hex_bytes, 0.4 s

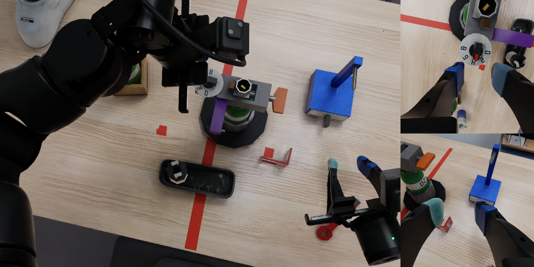R 218 611 75, -14 47 87, 99 1 15, 35. L 0 585 214, 27 96 1, -2 1 -100, 25. Camera 821, 0 98 19, 100 0 0

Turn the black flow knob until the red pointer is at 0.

8008008008008008009BE83283098E7F17F183BFFF
